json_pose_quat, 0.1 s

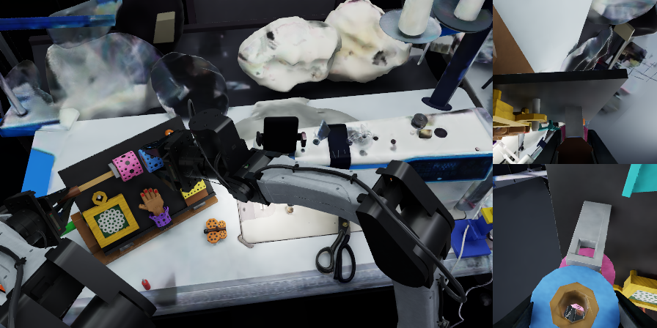R 384 229 196, 46 81 -37, -39 -19 -90, 48. L 331 395 174, 81 -37 -45, 55 27 79, 17. Camera -95 109 820, 58 -7 -81, -13 -99 0
{"right": {"position": [0.384, 0.229, 0.196], "rotation": [0.558, -0.767, 0.308, -0.073], "gripper": 0.048}, "left": {"position": [0.331, 0.395, 0.174], "rotation": [0.500, 0.579, 0.622, 0.166], "gripper": 0.017}}

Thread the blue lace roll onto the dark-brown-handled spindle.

{"right": {"position": [0.384, 0.231, 0.195], "rotation": [0.560, -0.766, 0.307, -0.073], "gripper": 0.034}, "left": {"rotation": [0.499, 0.579, 0.622, 0.167], "gripper": 0.012}}
